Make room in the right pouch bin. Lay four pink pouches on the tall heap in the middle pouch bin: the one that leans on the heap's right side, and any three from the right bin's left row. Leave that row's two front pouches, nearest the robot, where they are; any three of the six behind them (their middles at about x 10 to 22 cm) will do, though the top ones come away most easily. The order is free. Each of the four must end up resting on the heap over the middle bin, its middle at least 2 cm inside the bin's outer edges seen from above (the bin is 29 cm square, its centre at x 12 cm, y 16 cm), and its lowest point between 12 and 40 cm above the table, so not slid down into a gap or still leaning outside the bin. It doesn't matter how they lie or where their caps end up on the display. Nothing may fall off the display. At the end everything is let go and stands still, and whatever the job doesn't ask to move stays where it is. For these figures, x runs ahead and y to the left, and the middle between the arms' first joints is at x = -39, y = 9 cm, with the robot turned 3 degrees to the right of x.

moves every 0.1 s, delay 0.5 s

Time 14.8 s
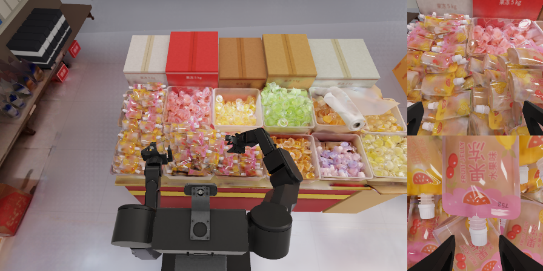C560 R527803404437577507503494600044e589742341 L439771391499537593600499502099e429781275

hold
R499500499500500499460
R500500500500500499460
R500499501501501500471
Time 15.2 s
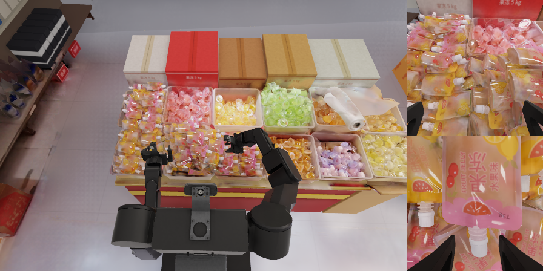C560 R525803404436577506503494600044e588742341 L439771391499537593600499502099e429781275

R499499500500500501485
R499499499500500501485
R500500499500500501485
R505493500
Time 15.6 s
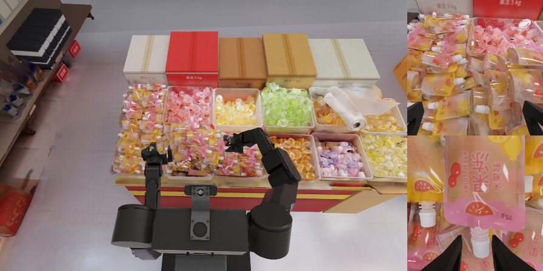C560 R525804404438578506502494600017e588742341 L439771391499537593600499502099e429781275

R511487500
R513467501499502499490
R518450505499504497490
R507443508500505496490
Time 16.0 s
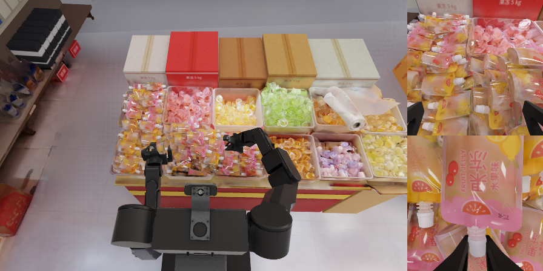C560 R525803404437577507502494600017e588742341 L439771391499537593600499502099e429781275

R496445507498505493490e511478509
R487443506498504493490e507471515
R489445504498503491490
R496467501500501494490
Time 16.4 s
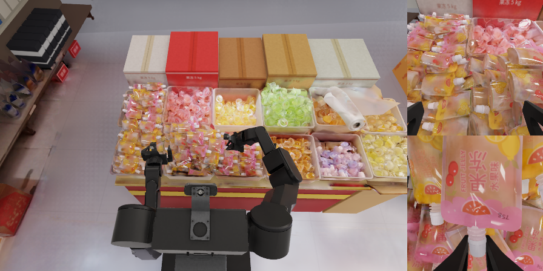C560 R527797403439579504504498600017e590741341 L439771391499537593600499502099e429781275

R501488500502499498490
R506501499
R507502499
R507502499
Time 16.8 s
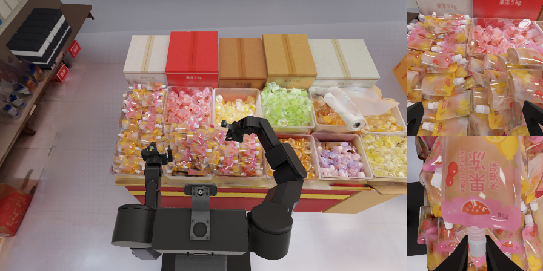C560 R523775406446584503514505599016e592735343 L439771391499537593600499502099e429781275

R507502499
R505501499
R502500499
hold
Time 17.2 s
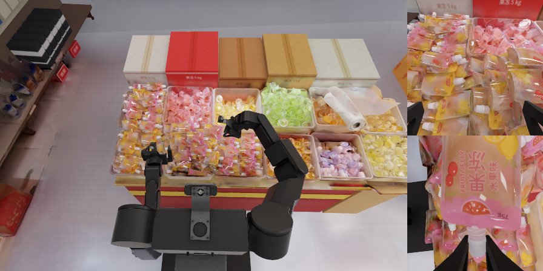C560 R521769406447585504514504599016e593731345 L439771391499537593600499502099e429781275

hold
hold
hold
hold
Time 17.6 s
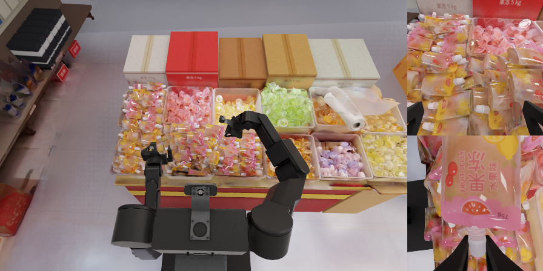C560 R523769406448585504515504599016e594731345 L439771391499537593600499502099e429781275

hold
R487501502498501499490
R473501504497502497490
R447499507496502496490
R425495510495502497490e447489534
R418491513495502497490e439481537
R427492514495503494490
R437497512494505494490
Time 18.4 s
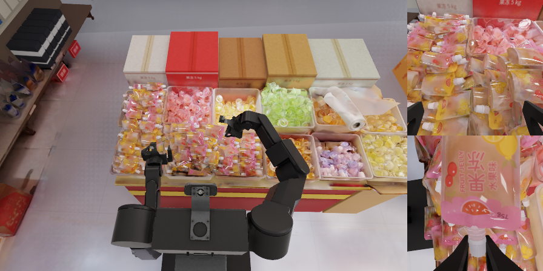C560 R523770406451587504518505598016e592731346 L439771391499537593600499502099e429781275

R444500509494504495490
R461507508497503497490e457482513
R475514509e468484509
R490516506
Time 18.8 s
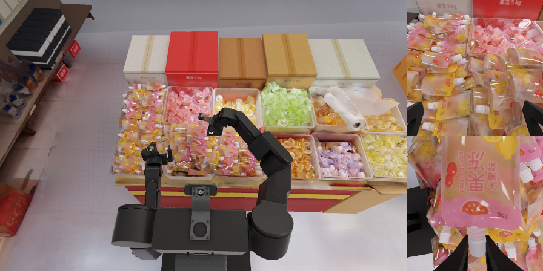C560 R495770411457591500525512596016e572727357 L439771391499537593600499502099e429781275

R495515505
R493508502
R492507499
R492503499
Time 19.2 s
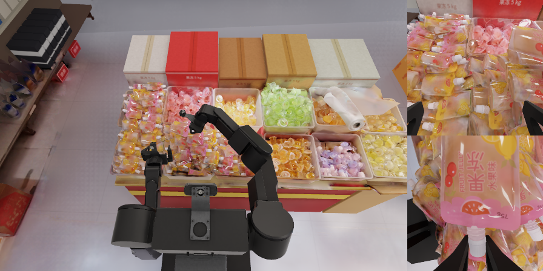C560 R478774413461592497528516595016e556724363 L439771391499537593600499502099e429781275

R493501499e492495502
R492500499
R494501498
R495500499
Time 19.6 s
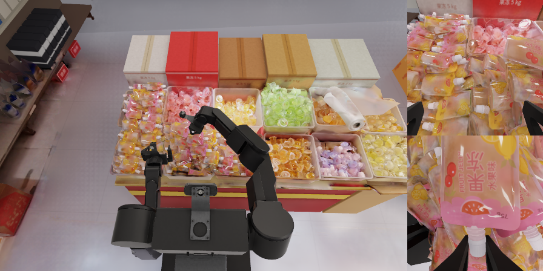C560 R479778414461592497530516594016e553722363 L439771391499537593600499502099e429781275

R495500499
R495499499
R495499499
R495499499
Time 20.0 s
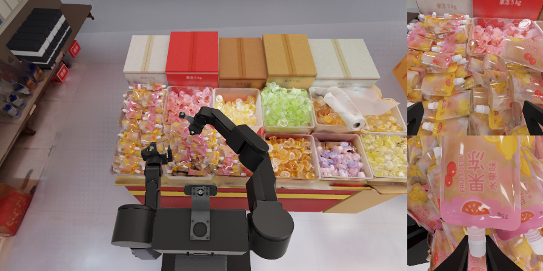C560 R478779414462592497530515594016e553722364 L439771391499537593600499502099e429781275

R497499499
R498499499
hold
hold
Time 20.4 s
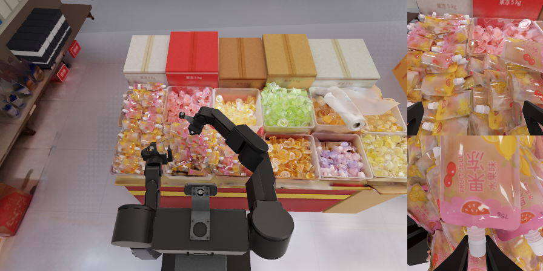C560 R478779414462592497530515594016e552722364 L439771391499537593600499502099e429781275

R499499499499499500540
R500499499499499500540
R501499502500501499540
R504499503501501499540
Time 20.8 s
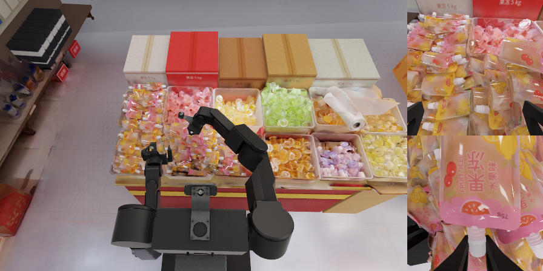C560 R477779414462592497530516594016e551722364 L439771391499537593600499502099e429781275

R507489503501500500533
R511478503500500500519
R526468502502497501506
R544465504503494502500
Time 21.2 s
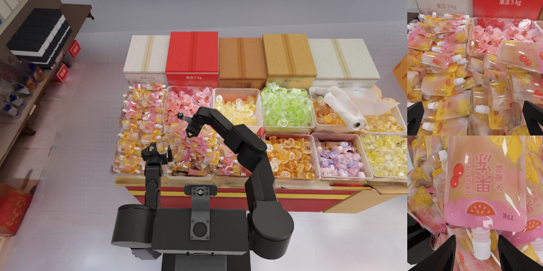C560 R476779413461592495528517594049e551722364 L439771391499537593600499502099e429781275

R560478502504487503500e553481498
R565492500506482504500e549481496
R570502497506482501500
R569505495504484501500
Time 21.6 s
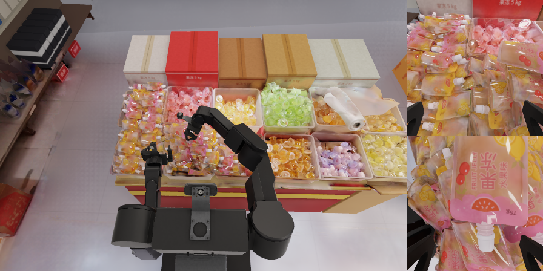C560 R477775412463593494527517595087e553720364 L439771391499537593600499502099e429781275

R569506496504483501500
R569506498504484502500
R564516503504486502500
R556527502504485504500
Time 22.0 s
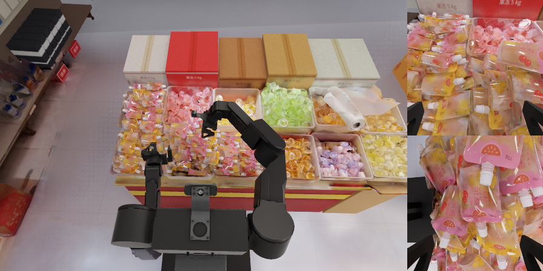C560 R500767410459590489499511599087e570714363 L439771391499537593600499502099e429781275

R536541498501484504500
R527549499504480503500e490480509
R521551495504480500500e483489509
R519549489500485496500
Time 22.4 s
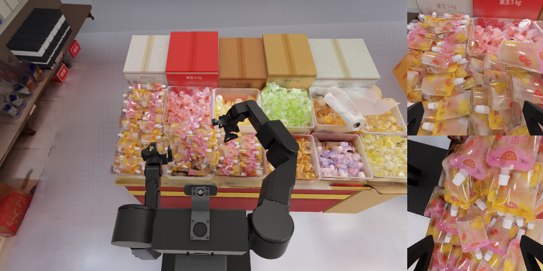C560 R522771407462591485472504596087e580713360 L439771391499537593600499502099e429781275

R509532496500492499500
R505524498500496498500
R502517496
R502512495
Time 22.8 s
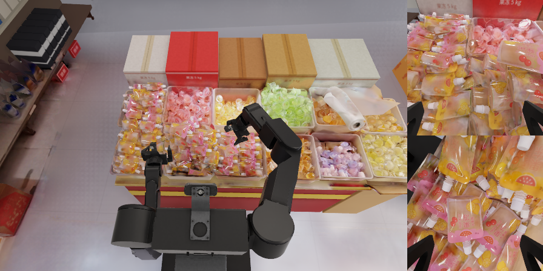C560 R532786408458589482454496589087e580709361 L439771391499537593600499502099e429781275

R501507496
R500507497
R500507496
R500507496
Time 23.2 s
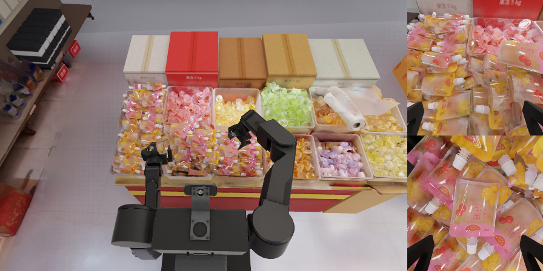C560 R536796408461590479444495583087e575709363 L439771391499537593600499502099e429781275

R500505496
R500503498
hold
hold
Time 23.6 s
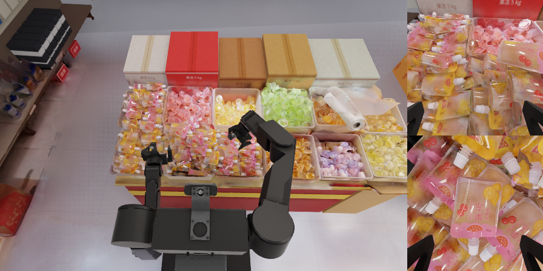C560 R536797408462590479444496583087e575709363 L439771391499537593600499502099e429781275

R495511497499503500500
R491520494498506499500
R489520492497506501500
R489514494498503502500
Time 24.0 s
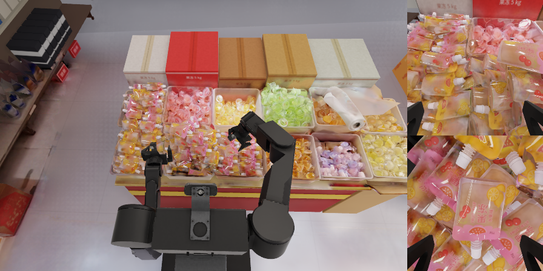C560 R536798407462590478444496583087e574711362 L439771391499537593600499502099e429781275

R493508500
R494507500
R494508498
R495507498499502501500
R495506499
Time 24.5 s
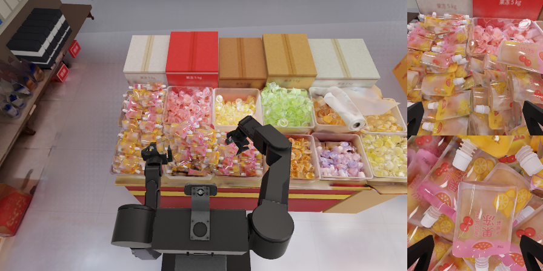C560 R534806404463590478447499585087e572715362 L439771391499537593600499502099e429781275

R496502500
R495502501
R495503502
R495504501
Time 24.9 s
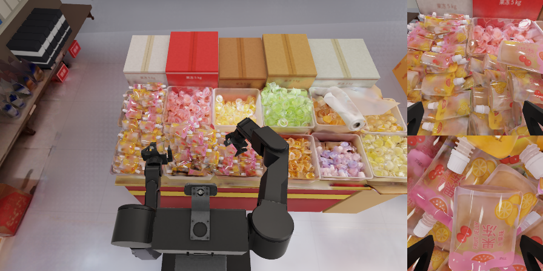C560 R533810403463590478448500585087e570718362 L439771391499537593600499502099e429781275

R497503500
hold
hold
hold
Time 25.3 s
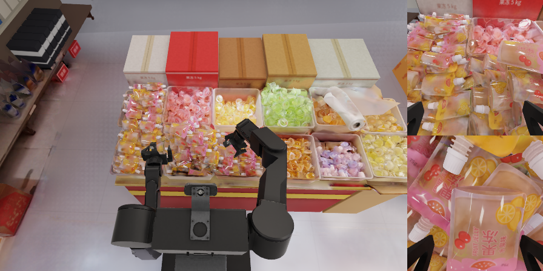C560 R531811404463590478449499586087e568719362 L439771391499537593600499502099e429781275

hold
R500499500500500500474
R499499500500500500474
R499499500500500500485
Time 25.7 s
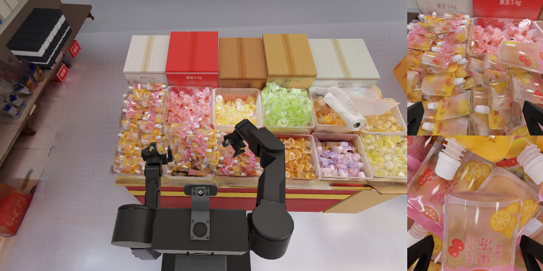C560 R530812404462590478449499586087e567720362 L439771391499537593600499502099e429781275

R499499500500500500495
hold
hold
R502491502500500500506
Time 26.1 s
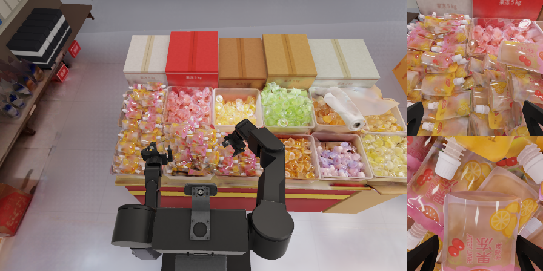C560 R530812404462590478449499586072e567720362 L439771391499537593600499502099e429781275

R505483503
R504467504502503500500
R504450510505506500500
R498438512508511502500
R489438509510514501500
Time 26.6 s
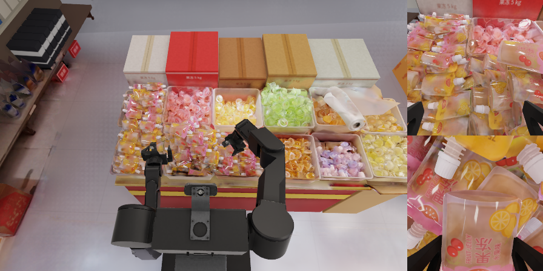C560 R531812404462590478449500586066e569719362 L439771391499537593600499502099e429781275

R481440502511514504500
R483450494509515503500
R496472496505509501500e522493490
R506489499503500499500e512486499
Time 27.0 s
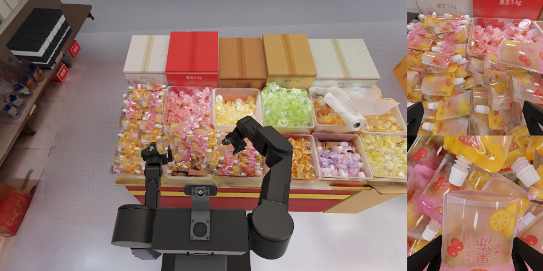C560 R532799404467593484458500591066e577719359 L439771391499537593600499502099e429781275

R510497503502499496500
R507494505
R506494505
R506493505
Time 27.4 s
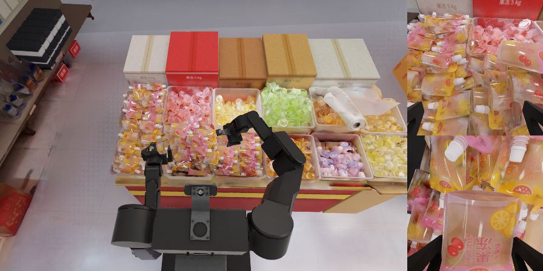C560 R523781404461592500476490597066e589723352 L439771391499537593600499502099e429781275

R506494504
R504497502
R501498500
hold
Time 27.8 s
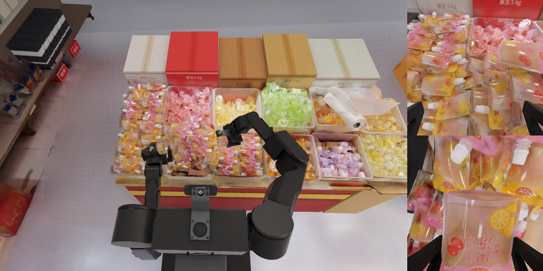C560 R524781403463593500475490596066e590721352 L439771391499537593600499502099e429781275

hold
hold
hold
hold
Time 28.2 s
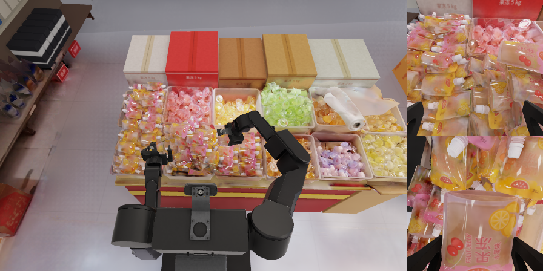C560 R526779404464593502476489596066e591720352 L439771391499537593600499502099e429781275

R488500498502503500500
R476500496504506499500
R455503486505507499500
R439507479506509498500
R425509470506507499500
R418506468506506501500
R433505475507506500500
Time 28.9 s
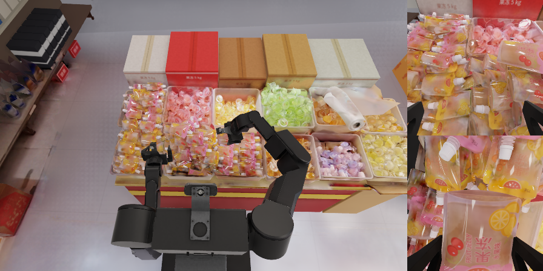C560 R523777407465593509483484597066e590721352 L439771391499537593600499502099e429781275

R448508479506507500500
R464517483502503500500
R471524483
R483525490
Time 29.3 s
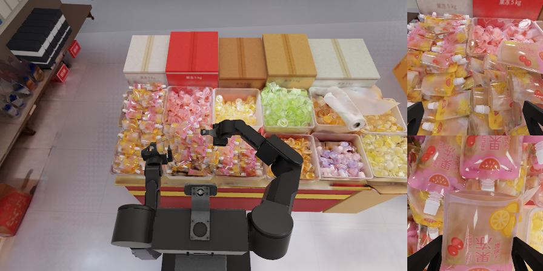C560 R502777403473593526502473596066e583728352 L439771391499537593600499502099e429781275

R491525494
R495521495
R494518495
R493513494
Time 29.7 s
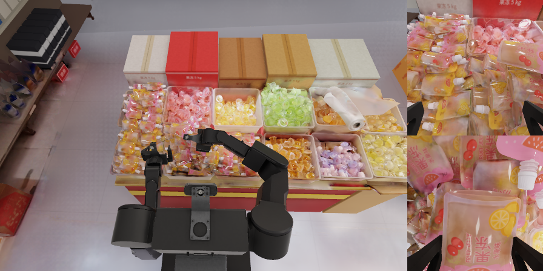C560 R488779399475591534507467594066e574736353 L439771391499537593600499502099e429781275

R493511494
R493510494
R493510494
R493510494
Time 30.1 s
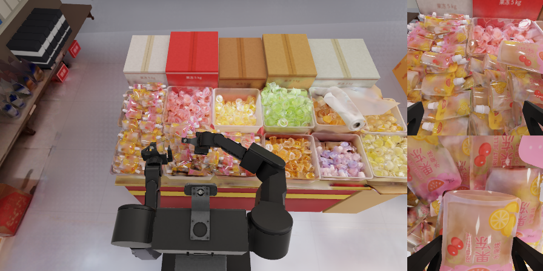C560 R488784399475591533508467594066e572737352 L439771391499537593600499502099e429781275

R493509494
R494507494
R497503498
hold
hold
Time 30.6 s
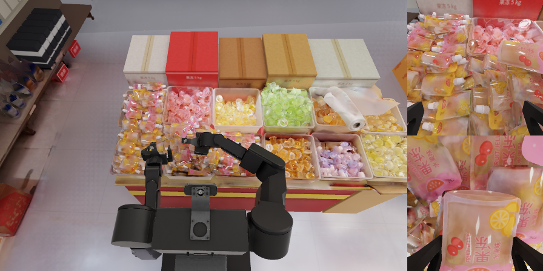C560 R488785399475591533508468594066e572738352 L439771391499537593600499502099e429781275

hold
R499500499500500500516
R499500499500500500516
R500500499500500500511
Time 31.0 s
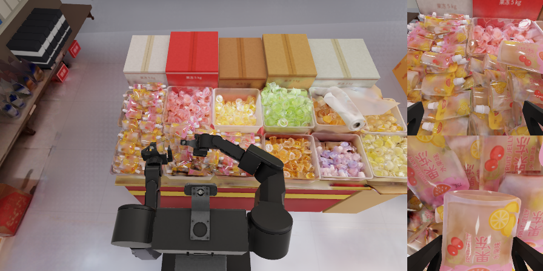C560 R486787398475591532507469595066e570739352 L439771391499537593600499502099e429781275

hold
R504489497
R506479496
R523469500499500503500
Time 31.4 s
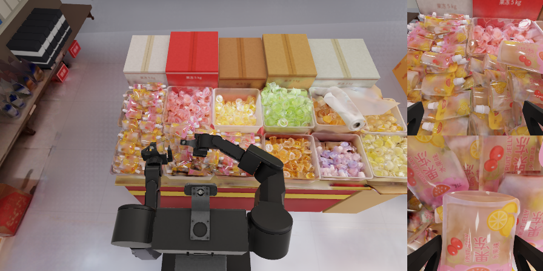C560 R486787398475591532507469595079e570739352 L439771391499537593600499502099e429781275

R544464511498502503500
R566475527498505502500e551471496
R567484534499506503500e547471494
R567494532497506502500
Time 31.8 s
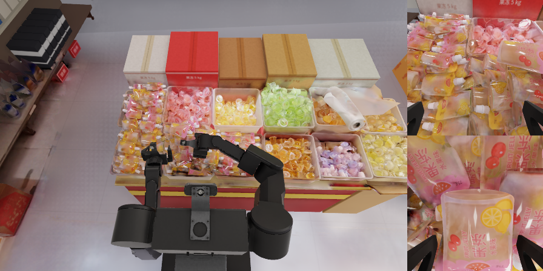C560 R486785396477592531506470595080e573738352 L439771391499537593600499502099e429781275

R569500532495507502500
R570497534496507502500
R571494536497508502500
R570499535496509502500
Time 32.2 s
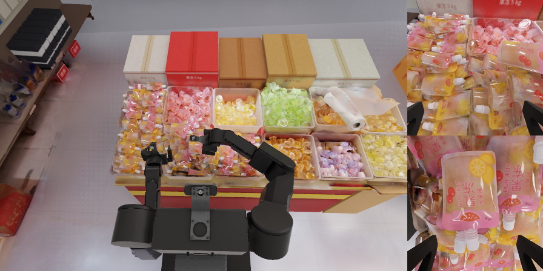C560 R500778398472592526508475596080e582734350 L439771391499537593600499502099e429781275

R568506532494509503500
R556525525494509503500
R547541520495509502500
R529544510495507502500
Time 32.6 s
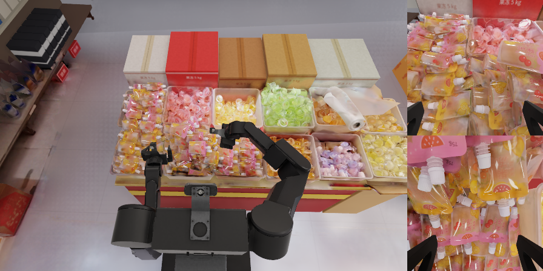C560 R525780407468593520513483598080e595726347 L439771391499537593600499502099e429781275

R514540504495505502500e483513505
R502532498495502501500
R500521499496503502500
R504506503
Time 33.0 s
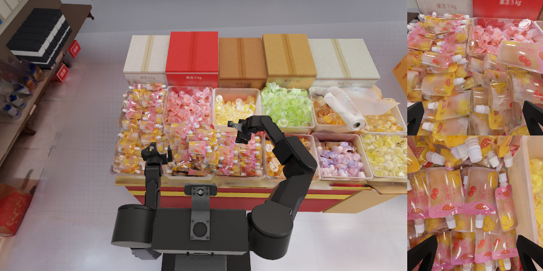C560 R545789416464592517521490597080e596724347 L439771391499537593600499502099e429781275

R505500503
R502497503
R501496503
R501496503
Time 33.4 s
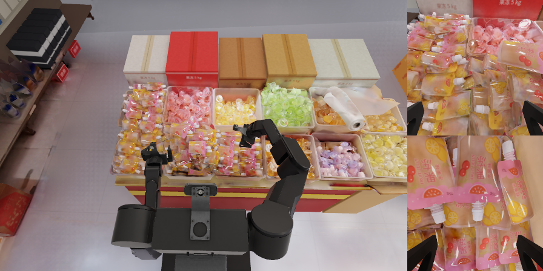C560 R547802416463592513524496597080e593727348 L439771391499537593600499502099e429781275

R501496503
R501497502
R501498502
R501498501
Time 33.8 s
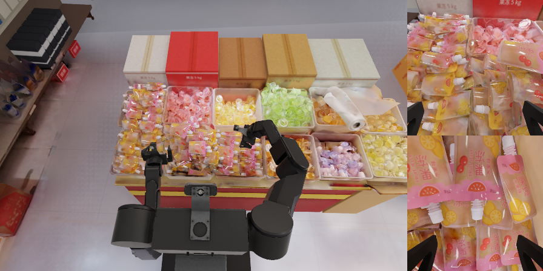C560 R548803416463592513526497597080e591727348 L439771391499537593600499502099e429781275

R501499501
R500498502
R500498501
R500498502
R500499501
R500498501
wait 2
R495510501501500501463
R490519501501500502463
R490522498499500501476
R491523495
R495521496
R496520496
R496517496
R496515496
